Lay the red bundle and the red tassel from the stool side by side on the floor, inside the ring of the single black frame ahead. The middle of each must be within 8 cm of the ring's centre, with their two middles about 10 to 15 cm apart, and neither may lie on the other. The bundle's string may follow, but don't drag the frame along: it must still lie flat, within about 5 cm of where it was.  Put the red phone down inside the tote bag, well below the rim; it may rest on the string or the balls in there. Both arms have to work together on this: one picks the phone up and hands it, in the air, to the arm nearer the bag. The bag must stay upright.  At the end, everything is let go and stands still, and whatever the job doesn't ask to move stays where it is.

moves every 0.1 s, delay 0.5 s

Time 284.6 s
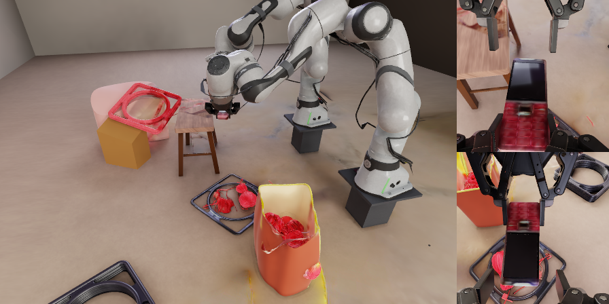C532 R492618537497577436400499504070e596517615 L494624516503578563600498497049e604531490

R505493512511500498500 L518503470498503501490
R504492512511500499500 L519503468498503501490
R504492512512500499500 L520504466498503501490
R505492514513499499500 L522505461497503501490
R504493510510499499500 L517503469
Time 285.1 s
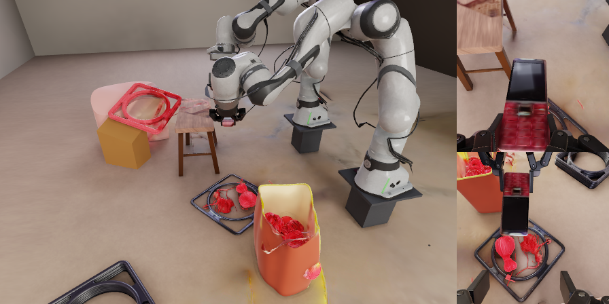C532 R494614544497584446400499503078e602516615 L499626502505581559600496498049e607528486

R504493510511499499509 L517503468498502501490
R504494512512500499509 L518503466498502501490
R504493514514500498508 L520505460497502501490
R504494510511500499500 L515503468498502501490
R502495506507499499500 L516503467498502501490
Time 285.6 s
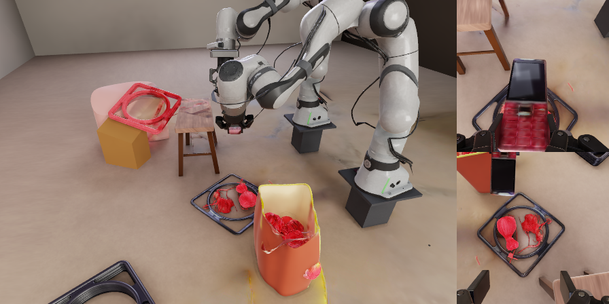C532 R495611549498591459400499504078e605516615 L506628489507583555600494497049e610526481

R502498502503499499500 L517503466498502501490
R502500501 L519505461497503501490
L515503469498502501490
L516503467498502501490
L517503465497503501490
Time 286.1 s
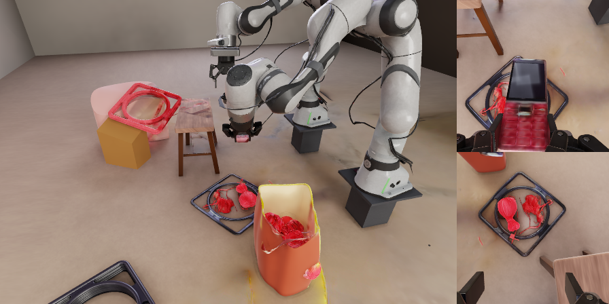C532 R495608554498596472400499504088e606516614 L513629476508585552600492497049e612524477

L519504460497503501490
L515503468498503501490
L515503467498502501490
L517503465497502501490
L519504460497503501490
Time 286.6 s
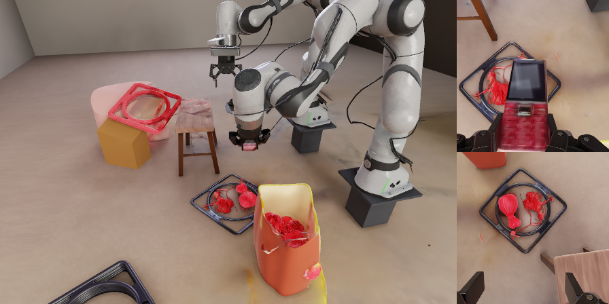C532 R496608554499597474400500503088e606516614 L519631463509587548600491497049e614523474

L515503468498503501490
L515503467498502501490
L516504465497502501490
L518505460496503500490
L514503467497503501490
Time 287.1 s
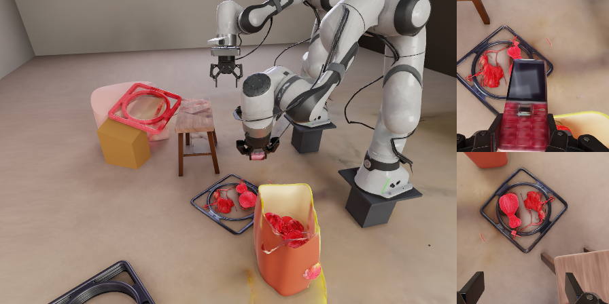C532 R496608554499597474400500503088e606516614 L525633450511589544599489497049e615522471

L514504466497503501490
L516506464496503501490
L518508458495503500490
L514508466496502501490
L514512465496502501490
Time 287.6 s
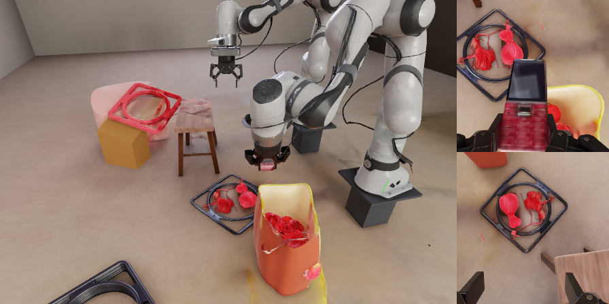C532 R496608554499597474400500503088e606516614 L532635437513591540599487497049e616522469

L515517464495503500490
L517521463495503500490
L514519467495503500490
L511523476496503500490
L507524484497503500490
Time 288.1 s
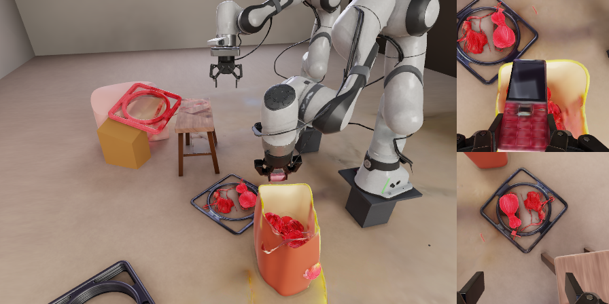C532 R496608554500597474400500503088e605516614 L539636425514592536599486497049e616522466

L505525489498503500490
L504524491498503500490
L502521492
L500518493
L498516493
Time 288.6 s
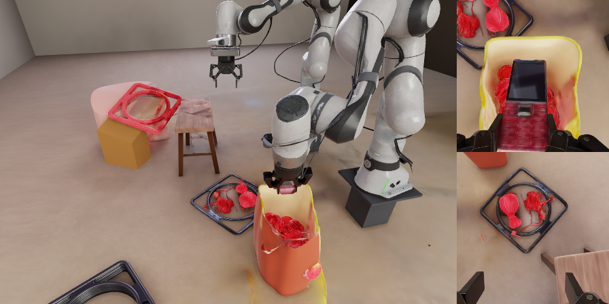C532 R496608554500597474400500503088e605516614 L545641415514593533599486498049e615523465

L497515494
L497515494
L496514495
L495512495501501503490
L494509495501501503490
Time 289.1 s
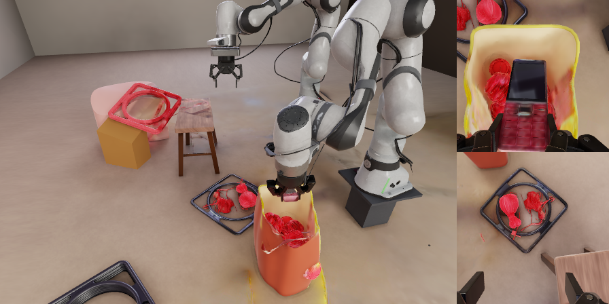C532 R496608554500597474400500503088e605516614 L548648414517594531599484496049e613524465

L494507495501501503490
L493506495
L493506496
L493506496
L494505496
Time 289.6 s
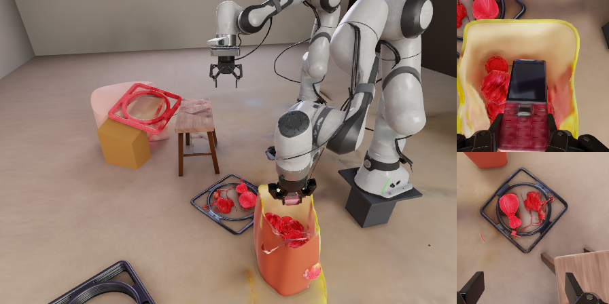C532 R496608554500597474400500503088e605516614 L549651414517594531598483496049e612525465

L496504497
L497502497
L497499498
L497498498
L498497499
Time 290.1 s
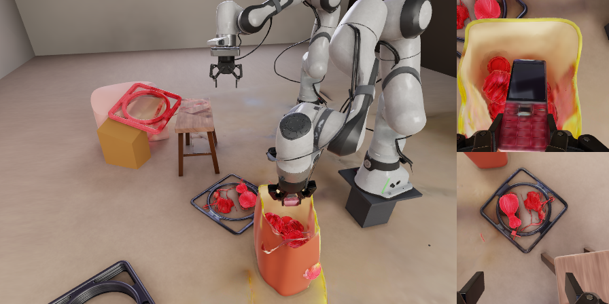C532 R496608554500597474400500503088e605516614 L548652413515594531599485495049e611525465

L500498500
hold
L502499501
L501499502
L501499502
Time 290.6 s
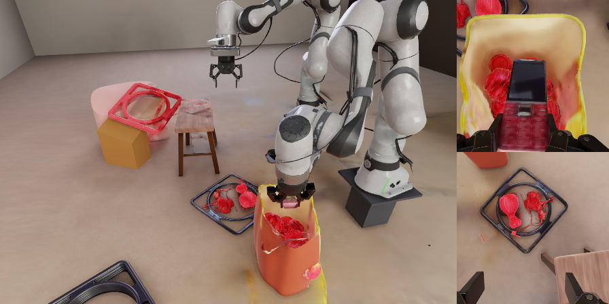C532 R496608554500597474400500503088e605516614 L547653412515594531599486495049e609526465

L501499502
L501499502
L502499501
L502499501
L502499501
L504513507
L506527512
L508540517
L506539513
L506543511
L506545509
L507546509498501502490
L508549510498501502490
L509551510497501502490
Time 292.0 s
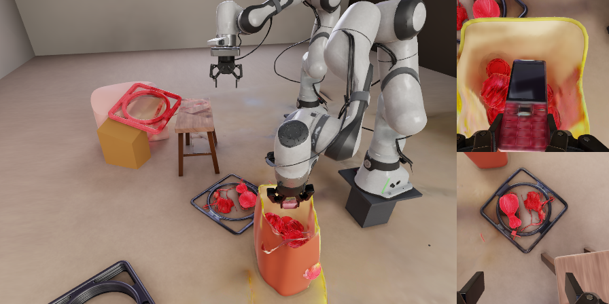C532 R496608554500597474400500503088e605516614 L549658416516593533599485495049e607527465

L507542507497500502490
L507538505497500502490e488510494
L506534504497501502490e490509492
L505527502498500502490
L505521501
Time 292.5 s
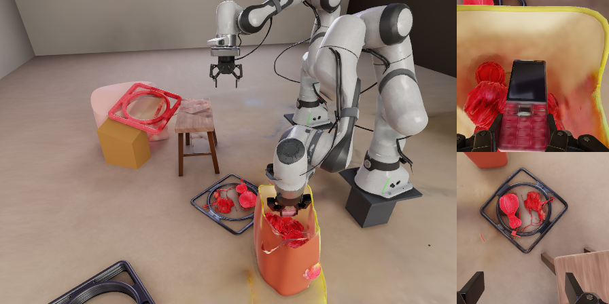C532 R496608554500597474400500503088e605516614 L551673422517593533599484495049e601531466

L505517500
L505517501497501501490
L504516501497501501514
L504516501496501501513
L504516501496501501513
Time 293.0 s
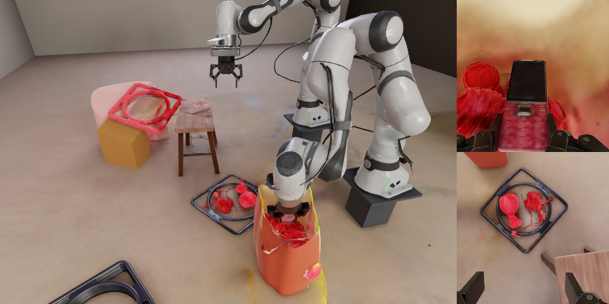C532 R496608554500597474400500503088e605516614 L552683425516593533599484495049e597535465

L503516501496501501506
L501515501496501501500
L501515501496501501500
L501515501496501501500
L501515501496501501500
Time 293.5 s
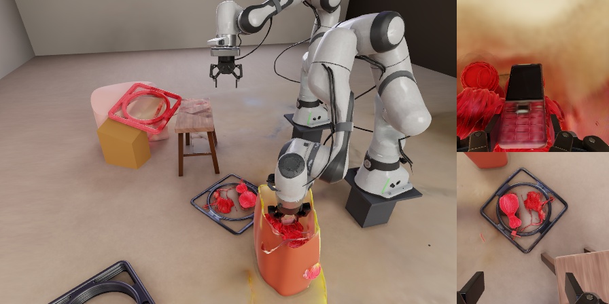C532 R496608554500597474400500503087e605516614 L553684425516593534599485495059e597535464

L501515501496501501500
L501515501496501501500
L501515501496501501500
L501515501496501501500
L501515501496501501500
L501515501496501501500
L501515501496501501500
L499505497496501501500
L498495494496501501500
L495476488496501501500e518486496
L493458482496501501500e528480494
L492441477497500501500
L492430476
L494425476499499500509
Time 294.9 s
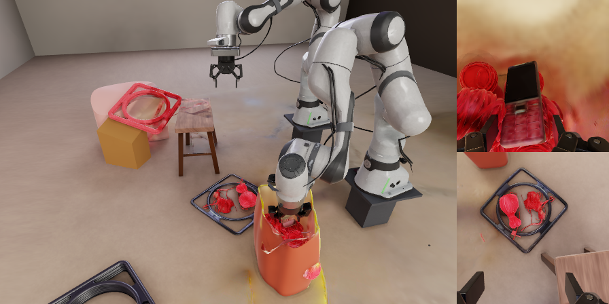C532 R496608554500597474400500503087e605516614 L553684425516593534599485495062e598534464

L496425477499499499509
L496428478499499499523
L496430478498499499517
L499452484498500498514
L502472490
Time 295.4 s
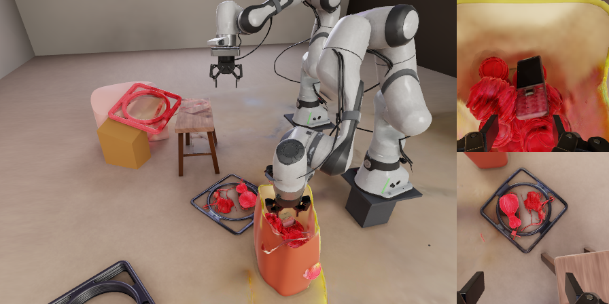C532 R496608554500597474400500503087e605516614 L548669418515594532599486494064e604529462

L504490496
L505500498498500497500
L506501499498500497500
L505501498498500497500
L504501499
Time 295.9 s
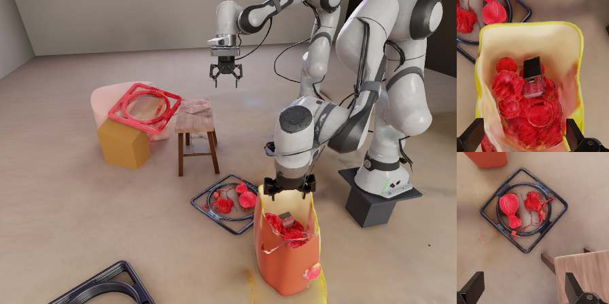C532 R496608554500597474400500503087e605516614 L545644411513594532599488494088e615524460

L502501500
hold
hold
hold
hold
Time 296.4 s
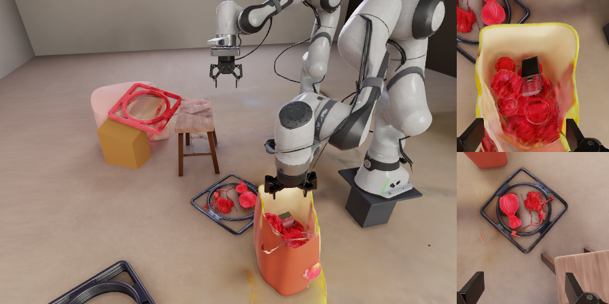C532 R496608554500597474400500503087e605516614 L546643410515594532599486495088e615523460

hold
hold
hold
hold
hold
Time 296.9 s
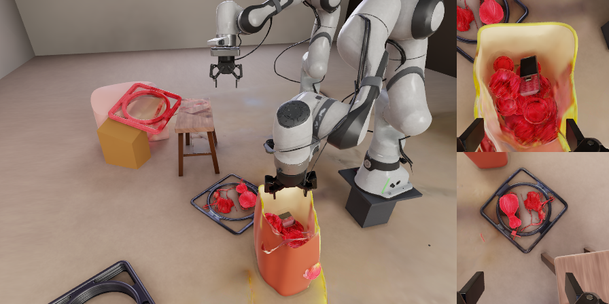C532 R496608554500597474400500503087e605516614 L546643410516594531599485495088e615523461

hold
hold
hold
hold
hold
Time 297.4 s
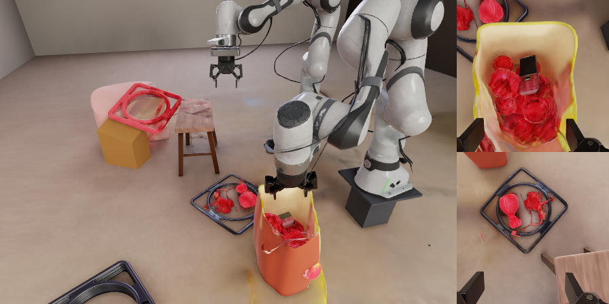C532 R496608554500597474400500503087e605516614 L546643410516594531599485495088e615523461

hold
hold
hold
hold
hold
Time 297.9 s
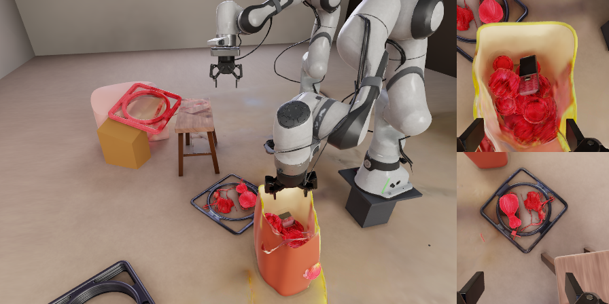C532 R496608554500597474400500503087e605516614 L546643410516594531599485495088e615523461

done
